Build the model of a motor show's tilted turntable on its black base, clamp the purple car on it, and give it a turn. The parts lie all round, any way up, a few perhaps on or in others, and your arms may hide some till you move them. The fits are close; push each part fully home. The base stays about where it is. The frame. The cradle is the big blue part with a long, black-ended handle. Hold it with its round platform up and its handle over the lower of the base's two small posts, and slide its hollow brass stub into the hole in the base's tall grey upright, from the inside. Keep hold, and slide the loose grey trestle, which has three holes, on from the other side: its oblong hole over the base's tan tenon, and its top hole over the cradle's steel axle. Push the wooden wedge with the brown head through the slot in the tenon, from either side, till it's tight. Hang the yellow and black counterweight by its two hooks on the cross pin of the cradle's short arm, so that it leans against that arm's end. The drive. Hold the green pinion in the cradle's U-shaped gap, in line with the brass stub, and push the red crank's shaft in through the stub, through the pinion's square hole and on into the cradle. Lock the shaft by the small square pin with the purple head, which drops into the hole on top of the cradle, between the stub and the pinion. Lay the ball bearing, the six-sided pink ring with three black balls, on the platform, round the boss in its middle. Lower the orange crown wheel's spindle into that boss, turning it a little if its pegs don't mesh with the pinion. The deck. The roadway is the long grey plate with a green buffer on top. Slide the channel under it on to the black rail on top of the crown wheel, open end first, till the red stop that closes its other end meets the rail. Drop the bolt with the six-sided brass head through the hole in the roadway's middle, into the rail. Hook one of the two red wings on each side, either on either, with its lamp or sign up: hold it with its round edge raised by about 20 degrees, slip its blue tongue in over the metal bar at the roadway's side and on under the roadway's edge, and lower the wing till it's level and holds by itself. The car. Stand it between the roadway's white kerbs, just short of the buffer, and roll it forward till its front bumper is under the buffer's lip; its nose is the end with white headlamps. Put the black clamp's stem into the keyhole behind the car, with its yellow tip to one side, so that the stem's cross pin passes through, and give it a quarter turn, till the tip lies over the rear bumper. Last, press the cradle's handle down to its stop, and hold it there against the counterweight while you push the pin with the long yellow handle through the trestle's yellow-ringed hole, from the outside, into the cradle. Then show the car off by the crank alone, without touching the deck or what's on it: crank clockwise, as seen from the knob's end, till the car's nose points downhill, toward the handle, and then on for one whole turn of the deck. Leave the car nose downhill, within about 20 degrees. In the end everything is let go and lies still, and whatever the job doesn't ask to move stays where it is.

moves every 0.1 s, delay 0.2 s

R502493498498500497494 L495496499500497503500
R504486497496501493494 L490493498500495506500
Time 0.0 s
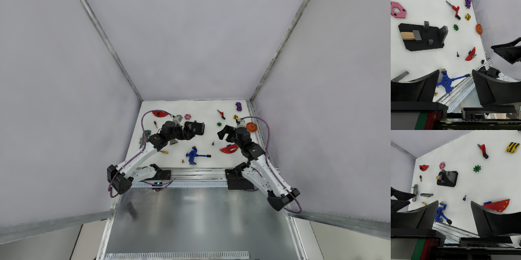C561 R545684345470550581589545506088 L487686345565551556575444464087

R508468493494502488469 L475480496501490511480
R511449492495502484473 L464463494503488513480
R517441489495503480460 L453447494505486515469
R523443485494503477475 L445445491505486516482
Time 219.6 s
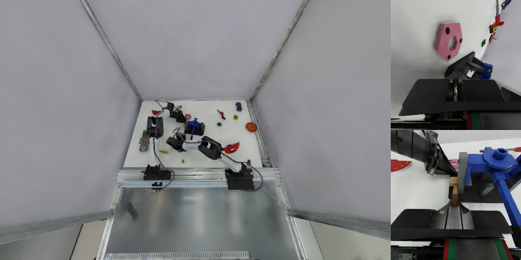C561 R470734375518525595598500481016 L477738404580559512559419501000

L498506500500500503500
L498506500500500503500
L498506500500500503500
L498506500500500503500
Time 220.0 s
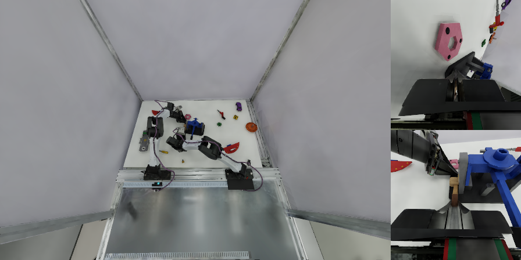C561 R470734375518525595598500481016 L477738404580559512559419501000

L498506500500500503500
L498506500500500503500
L498506500500500503500
L498506500500500503500
R501499502500501499490 L498506500500500503500
R502498504 L498506500500500503500
R502499505 L498506500500500503500
R502499507 L498506500500500503500
R503500508 L498506500500500503500
R503501508 L498506500500500503500
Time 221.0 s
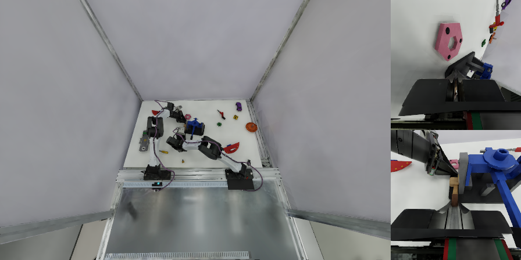C561 R470734376518525595598500481016 L477738404580559512559419501000

R503501508 L498506500500500503500
R502500507 L498506500500500503500
R502500505 L498506500500500503500
R501500503 L498506500500500503500
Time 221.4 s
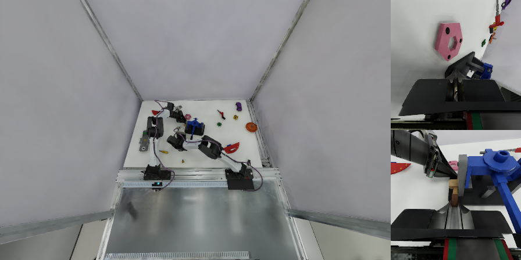C561 R471734378519524595598501480016 L477738404580559512559419501000

L498506500500500503500
L498506500500500503500
L498506500500500503500
L498506500500500503500
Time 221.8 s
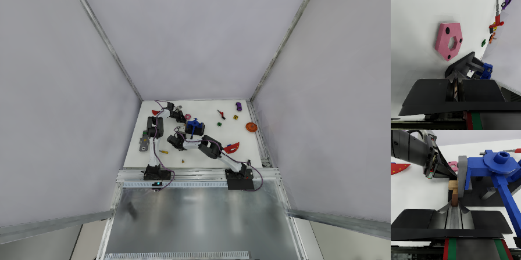C561 R471734378519524595598500480016 L477738404580559512559419501000

L498506500500500503500
L498506500500500503500
L498506500500500503500
L498506500500500503500
L498506500500500503500
L498506500500500503500
L498506500500500503500
L498506500500500503500
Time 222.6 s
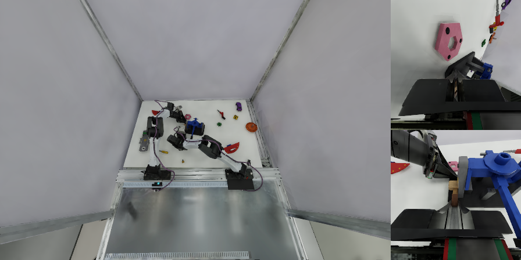C561 R471734379519525595598499481016 L477738404580559512559419501000

R500500502 L498506500500500503500
R501501504501500501490 L498506500500500503500
R501501505 L498506500500500503500
R501502505 L498506500500500503500
R501502505 L498506500500500503500
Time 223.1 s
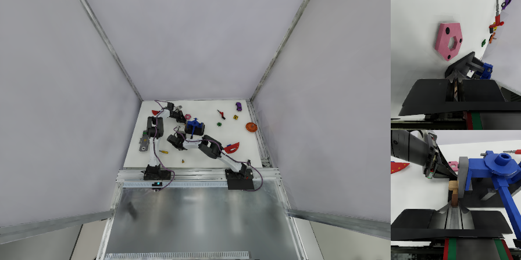C561 R471734379519525595598499481016 L477738404580559512559419501000

R502503504 L498506500500500503500
R502503504 L498506500500500503500
R502504504 L498506500500500503500
R501504505 L498506500500500503500
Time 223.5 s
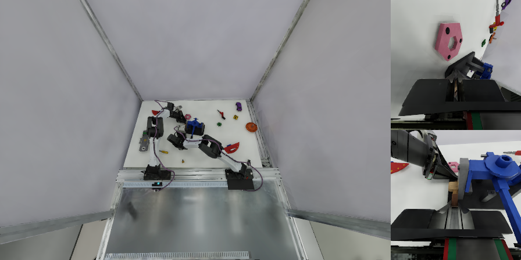C561 R471734380519525595598498481016 L477738404580559512559419501000

R500504505 L498506500500500503500
R500503505 L498506500500500503500
R500502506501500503490 L498506500500500503500
R501501507501500503490 L498506500500500503500
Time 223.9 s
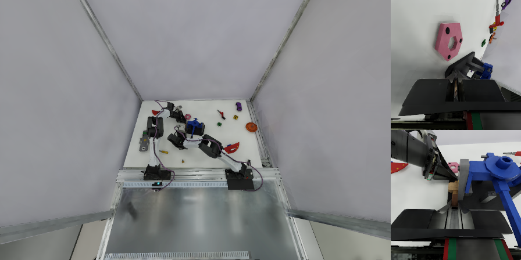C561 R471734381519525595598497481016 L477738404580559512559419501000

R502501507501500503490 L498506500500500503500
R502500507501500503490 L498506500500500503500
R502499507501500503490 L498506500500500503500
R501498507501500504490 L498506500500500503500
R500498507501500504490 L498506500500500503500
R500497507501500504490 L498506500500500503500
R501497507501500504490 L498506500500500503500
R501497507501500504490 L498506500500500503500
R502497507501500504490 L498506500500500503500
R502498507501500504490 L498506500500500503500
R502499507501500504490 L498506500500500503500
R501500507501500504490 L498506500500500503500
R500501507501501504490 L498506500500500503500
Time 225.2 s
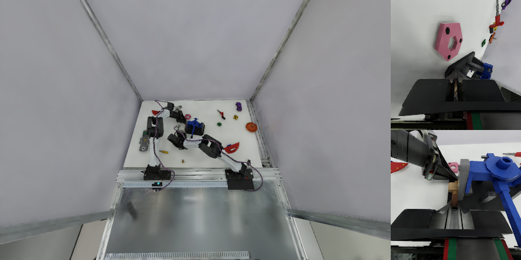C561 R471734381519525595598497482016 L477738404580559512559419501000

R500501507501501504490 L498506500500500503500
R500500507501501504490 L498506500500500503500
R500501507501501504490 L498506500500500503500
R500501507501500504490 L498506500500500503500
R500501507501501504490 L498506500500500503500
R500500507501501504490 L498506500500500503500
R500500507501501504490 L498506500500500503500
R500500507501501504490 L498506500500500503500
R500501507501501504490 L498506500500500503500
R500500507501500504490 L498506500500500503500
R500501507501501504490 L498506500500500503500
R500501507501501504490 L498506500500500503500
R500500507501501504490 L498506500500500503500
R500501505501500505490 L498506500500500503500
R500501504501500506490 L498506500500500503500
R500502505501500506490 L498506500500500503500
R500502506501500505490 L498506500500500503500
R502503507501500505490 L498506500500500503500
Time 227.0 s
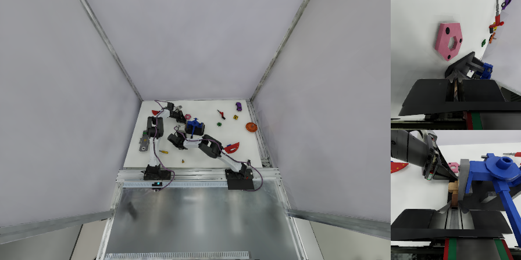C561 R471734381519525595598497481016 L477738404580559512559419501000

R503503507501500505490 L498506500500500503500
R503504507501500505490 L498506500500500503500
R503504507500500504490 L498506500500500503500
R502504507500500504490 L498506500500500503500
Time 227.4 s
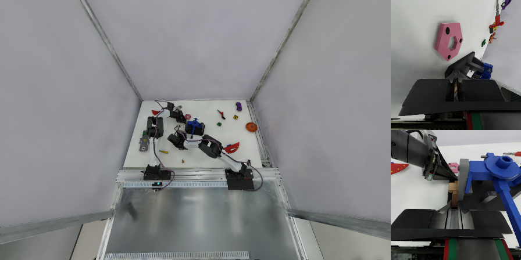C561 R471734381519524595598498481016 L477738404580559512559419501000

R501504507500500503490 L498506500500500503500
R501503507500500503490 L498506500500500503500
R502501507500500504490 L498506500500500503500
R502501507500500504490 L498506500500500503500
R503499507500501504490 L498506500500500503500
R503499507500501504490 L498506500500500503500
R503498507500500504490 L498506500500500503500
R502497507500500503490 L498506500500500503500
R501496507500500503490 L498506500500500503500
R501495507500501504490 L498506500500500503500
R501494507500501504490 L498506500500500503500
R502494507500501504490 L498506500500500503500
R503494507500500503490 L498506500500500503500
R503496506500500503490 L498506500500500503500
R503497506500500504490 L498506500500500503500
R502499507500501504490 L498506500500500503500
R501500507500501504490 L498506500500500503500
R501500507500501504490 L498506500500500503500
R501500507500500504490 L498506500500500503500
R501500507500500503490 L498506500500500503500
R502500507500500503490 L498506500500500503500
R501500507500501504490 L498506500500500503500
R501499507500501504490 L498506500500500503500
R501499507500501504490 L498506500500500503500
R501500507500500503490 L498506500500500503500
R501500507500500504490 L498506500500500503500
R501500507500500504490 L498506500500500503500
R501499507500501504490 L498506500500500503500
R501499507500501504490 L498506500500500503500
R501499507500501504490 L498506500500500503500
R501499503500500502490 L498506500500500503500
R500499499500500500490 L498506500500500503500
L498506500500500503500
L498506500500500503500
R499500499500500500531 L498506500500500503500
R499500499500500500531 L498506500500500503500
R500500499500500500528 L498506500500500503500
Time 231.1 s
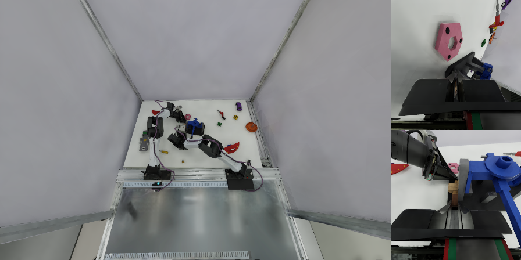C561 R471735381518523595598499481016 L477738404580559512559419501000

R498498497 L498506500500500503500
R497498495 L498506500500500503500
R497498495 L498506500500500503500
R498498496 L498506500500500503500
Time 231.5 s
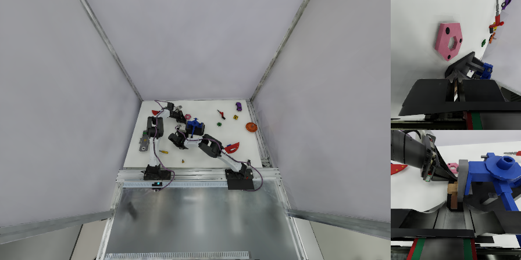C561 R472735382519524595598499481045 L477738404580559512559419501000

R500498498 L499501500500500502500
R500498498 L500496500500500500500
R500498498 L500492500
R500498498 L500489500
R499497493 L495483499
R498496488 L490478498
R496494481 L486472497
R495493476 L483467496
R494487479497498503500 L484467497
R494483484494496506500 L488468499
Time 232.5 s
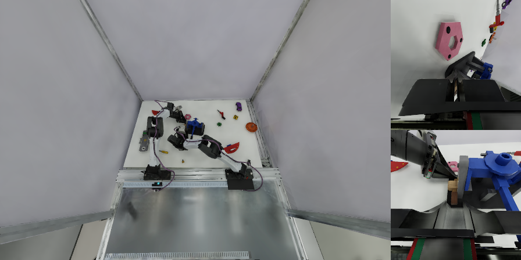C561 R471735378519524595598497481045 L476738403580559511559420502000

R492473494492493510500 L493468502505501500500
R488461500491491515500 L496467503506501500500
R488450507492491519500 L497467504506501500500
R492447513493491521500 L497467503506501500500
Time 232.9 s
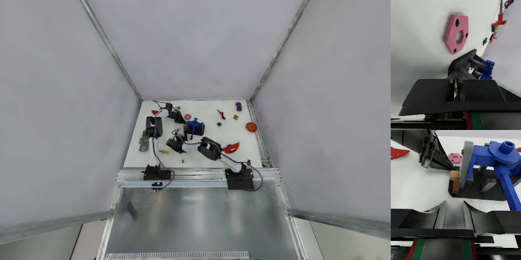C561 R469736372514529594599494487045 L474738402579560509560420506000

R500450521495493519507 L497468504506501499500
R506454527496493518507 L500468507506501498500
R504461524498494515505 L502471508506501496500
R506459524499494515500 L504479507505500496500
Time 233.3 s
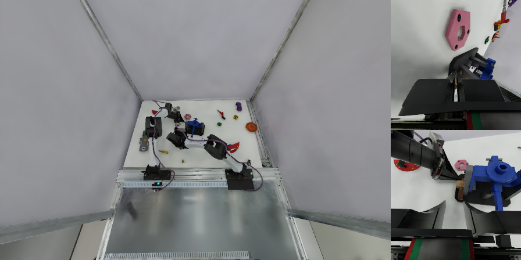C561 R467724375504537593599509493049 L472737401578563509562422506000

R506454524500493515500 L504491501502500497500
R505459519501494513500 L504500498499500497500
R512459524502496512505 L504505498498500497500
R518462528502497511505 L504506498498500497500
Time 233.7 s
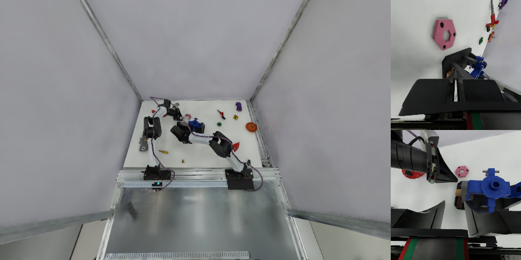C561 R470718382498541591598517495052 L472729403578561513562421500000

R515470521502497508500 L503507498498500498500
R521471524502498508500 L502508497
R527470528503500507500 L501508496
R536475533502502506505 L501507497
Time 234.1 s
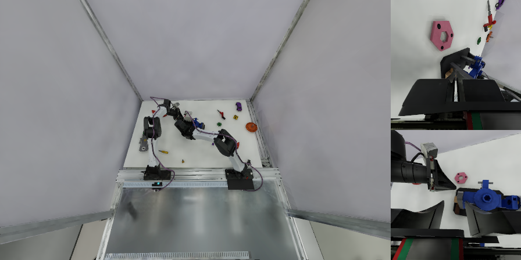C561 R474712387494543590598522496056 L472729404579559513560420499000

R539477533502503505505 L500506498
R539482528501503503506 L500505499
R540488525500503502500 L499504500
R528487517 L500504499
